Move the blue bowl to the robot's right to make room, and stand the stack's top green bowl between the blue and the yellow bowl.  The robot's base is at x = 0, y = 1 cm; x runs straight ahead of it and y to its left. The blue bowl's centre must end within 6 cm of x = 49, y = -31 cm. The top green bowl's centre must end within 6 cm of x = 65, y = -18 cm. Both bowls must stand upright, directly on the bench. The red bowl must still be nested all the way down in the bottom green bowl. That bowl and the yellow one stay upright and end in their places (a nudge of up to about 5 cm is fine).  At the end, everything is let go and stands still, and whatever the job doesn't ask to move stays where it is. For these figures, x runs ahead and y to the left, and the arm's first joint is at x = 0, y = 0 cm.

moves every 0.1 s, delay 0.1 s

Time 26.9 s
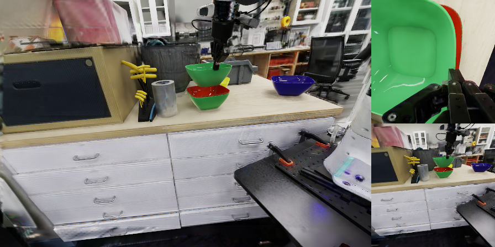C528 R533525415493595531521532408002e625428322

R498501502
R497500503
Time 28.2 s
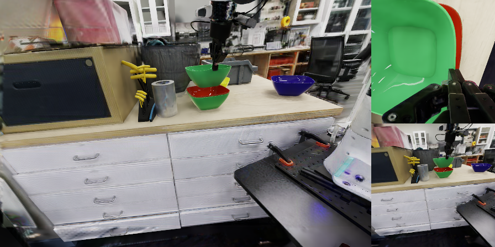C528 R533526417494596529519529406002e624428325

R538501530501508499498
R541502532501509499498
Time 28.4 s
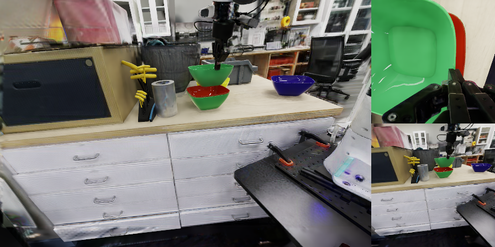C528 R538525421495596528515529405002e624428325

R542502531502509499498
R541503531502508499498
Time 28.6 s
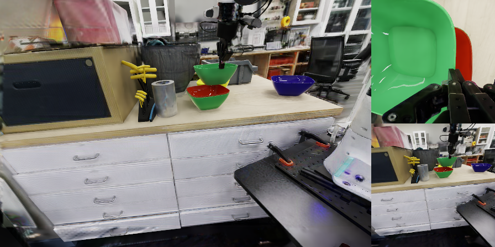C528 R543526426496596528510528405002e624428325

R541503531503508498498
R541504532503508498498
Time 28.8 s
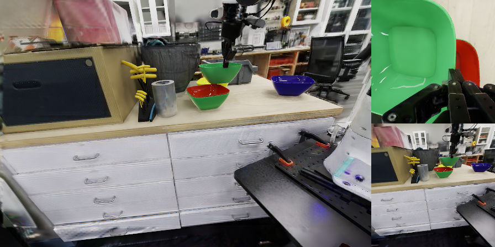C528 R549525431497596528505528404002e624428326

R541504533503508498498
R540505533503508498498
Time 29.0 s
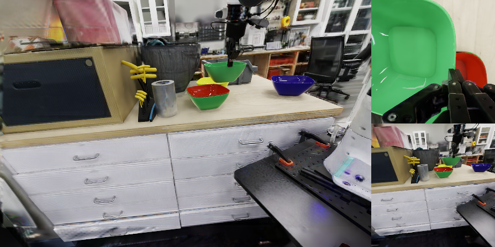C528 R555526435499596528501528404002e625428326

R538504535503508498498
R537504537503508499498
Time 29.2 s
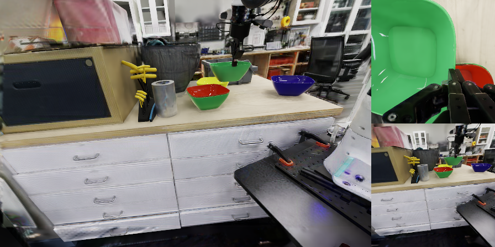C528 R562526439501596528496528404002e625428327

R535503539503508499498
R535503540503508499498
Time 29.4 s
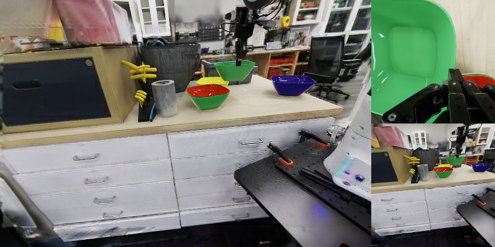C528 R567527444502596528491528404002e624428328

R535503541503508499498
R535503541503508498498
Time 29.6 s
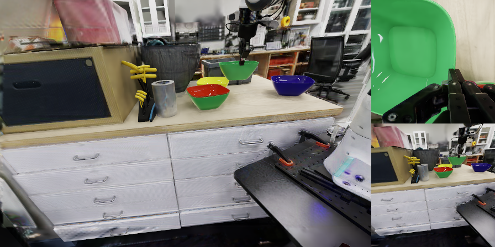C528 R573527448504596527487528405002e624428331

R535503541503508498498
R536503541503508498498
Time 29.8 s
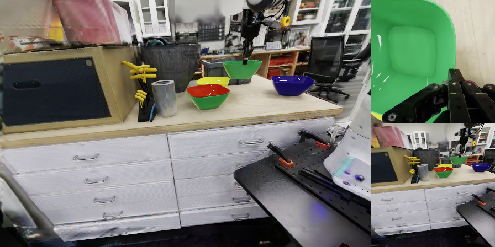C528 R579527453505596527482528406002e623428333

R535503541503508498498
R534511539503507498498
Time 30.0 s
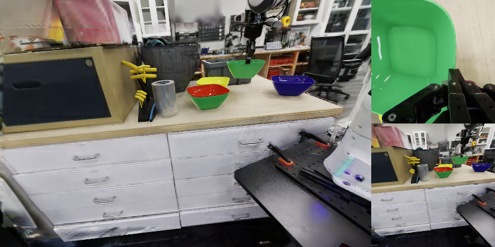C528 R584527458507596527478528407002e623428336

R532519538503507498498
R529525535503506498498
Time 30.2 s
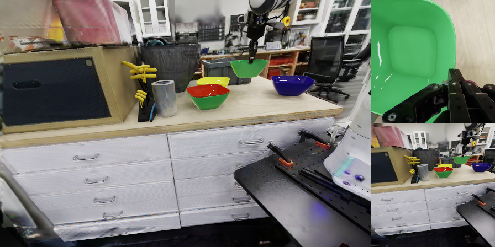C528 R589529463508596527474528408002e622428339

R520535527503504498498
R512541520503502498498
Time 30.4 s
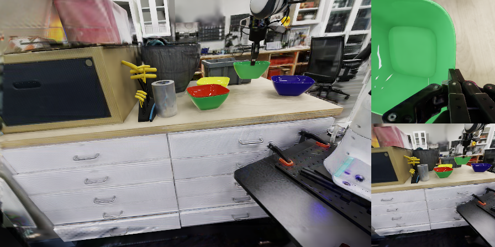C528 R593533466509596526471528408002e621429343

R505542514503501498498
R502535509503501499498
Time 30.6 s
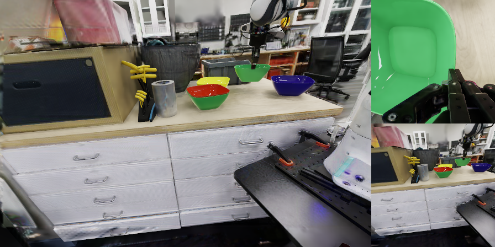C528 R594539468510596526472528408002e620430347

R501531505503501499498
R502525503504501499498
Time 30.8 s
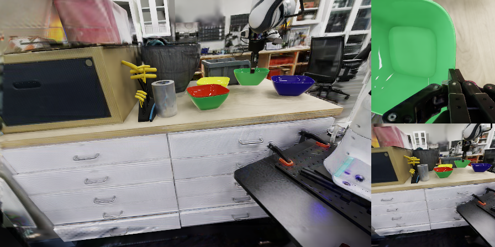C528 R594544469510596526472528408002e618430350

R502521501504501499498
R502519500504501500498
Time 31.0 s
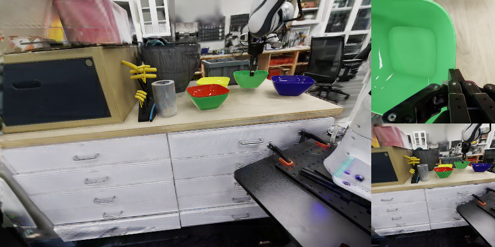C528 R594547470510596526472528408002e618431352

R502516500503502500498
R502512500503502500498
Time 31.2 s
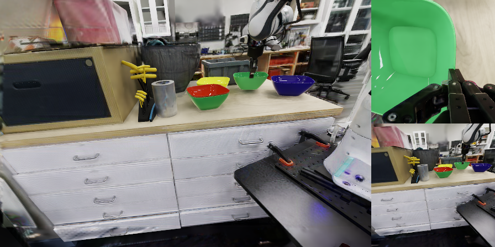C528 R594550470510596526472528408002e617431353

R502511500503501500498
R501511500504501500498
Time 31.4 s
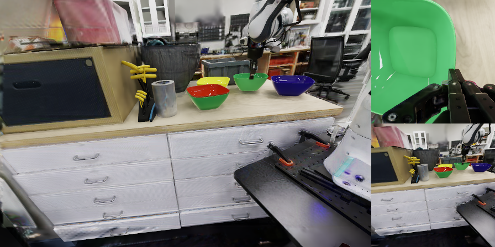C528 R594551470510596526472528408002e617432354

R501512500504501500498
R501512500503501500498
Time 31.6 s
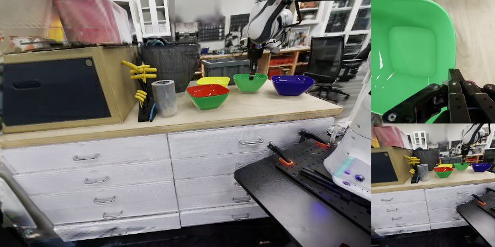C528 R594552470510596527472528408002e617432355

R501510500503501500498
R502507500503501500498
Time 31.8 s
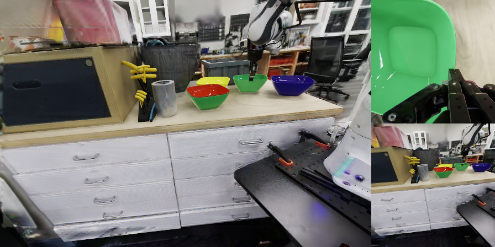C528 R594553470510596527472528408002e617432355

R502505499503501500498
R502505499503501500498
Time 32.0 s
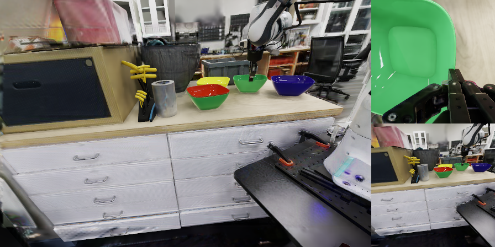C528 R594553470510596527472528408002e617432356

R502505499503501500498
R502505499503501500498
R501504498
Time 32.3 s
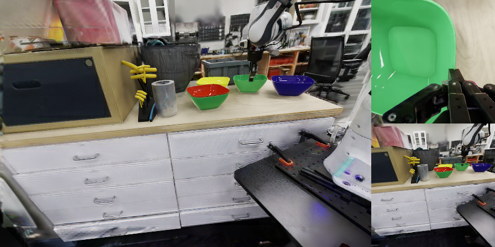C528 R595554470510595528472530409002e617432356

R501503498
R500501498
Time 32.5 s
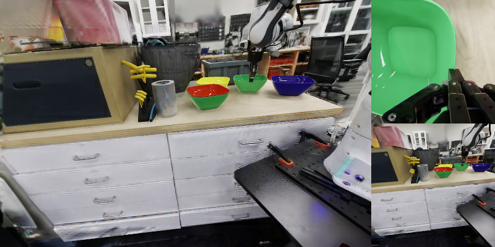C528 R595554470510595529471531409002e617432356

hold
hold
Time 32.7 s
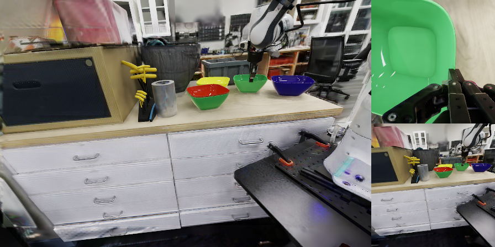C528 R595554470510595529471531409002e617432356

hold
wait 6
R500500498500500500522
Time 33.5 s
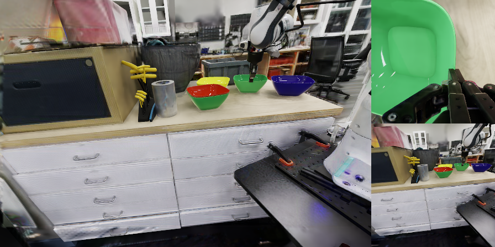C528 R595554470510595529471531409002e617432356

R500500498500500500522
R500499499500500500519
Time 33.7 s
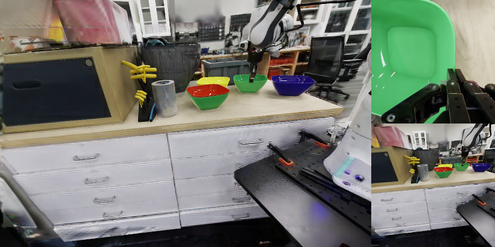C528 R595555469510595529471531409014e617432356

R499497501500500500510
R499496502
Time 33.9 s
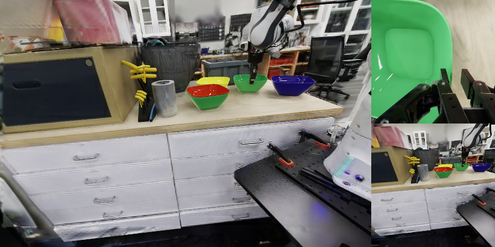C528 R595555469510595529471531409024e617432356

R499497502
R499498502
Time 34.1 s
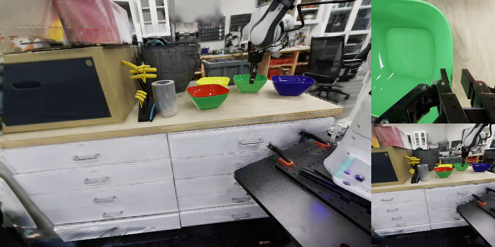C528 R595555469510595529471531410024e617432355

hold
hold
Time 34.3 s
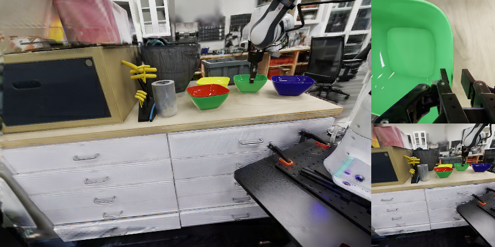C528 R595554469510595529471531410024e617432355

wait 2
R499486497
R497473493
R495454487500500500540
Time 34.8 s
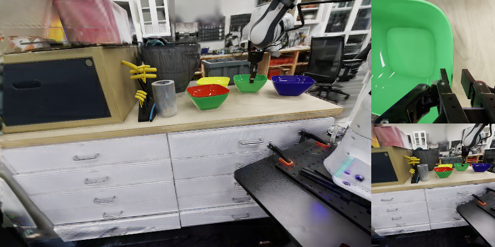C528 R595553469511595529471531409024e617431353

R493440482500500500540
R493439480500500500540
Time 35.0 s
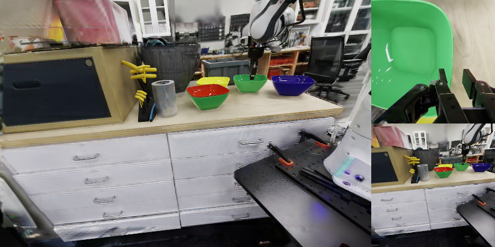C528 R594545468511595529471531410037e619430349

R492442479500500501533
R493463484499500502524
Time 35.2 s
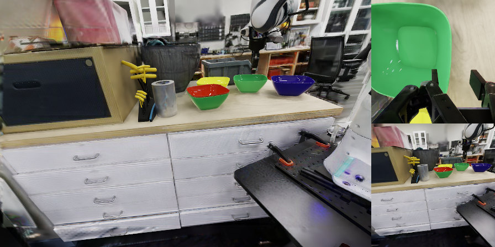C528 R594535465512595530471532410055e621429342

R494482489499500502515
R495497495498499502506
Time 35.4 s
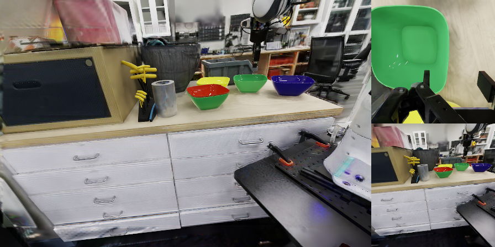C528 R594529463512594531471533410070e622428338

R495505497
R495507498
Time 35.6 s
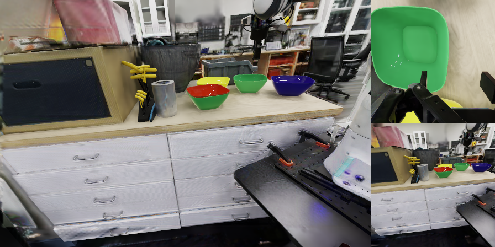C528 R594529463512595530470533410070e622428338

R494506498
R495506499
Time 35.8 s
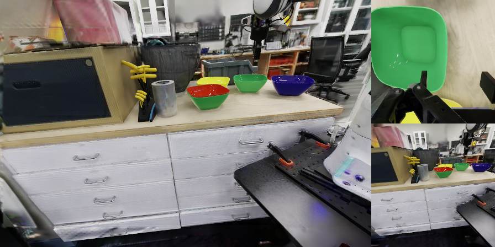C528 R593529463512595530470532410070e622428338

R497504500
R500502501
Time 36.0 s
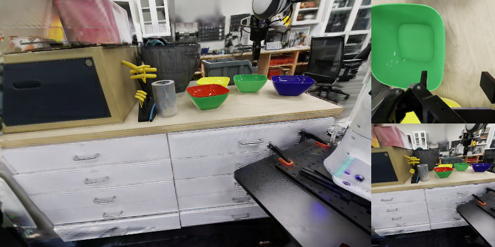C528 R592530462511595529471531409070e622428338

hold
R501499502
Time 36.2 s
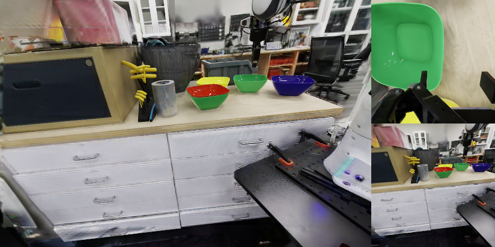C528 R592531462511595528471530409070e622428338

hold
R499499501
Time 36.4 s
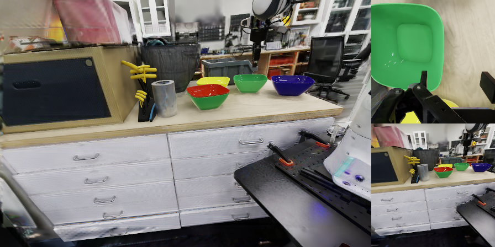C528 R593531462511595528471530409070e622428338

R499499501
R499499501
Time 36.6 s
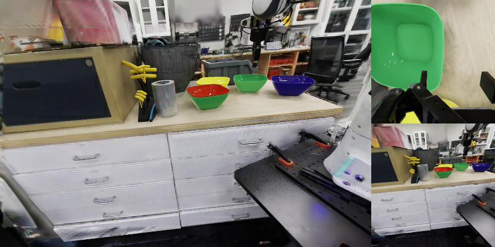C528 R592531462511595528471530409070e622428338

hold
hold
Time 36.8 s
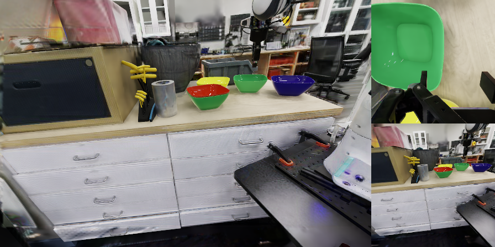C528 R592531462511595528471530409070e622428338

hold
hold
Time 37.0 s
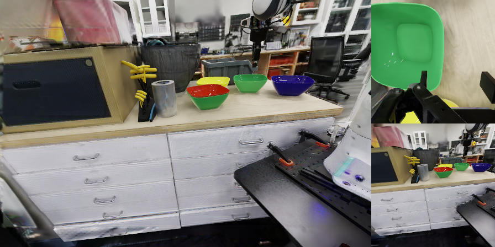C528 R592531462510595528471530409070e622428338

hold
hold
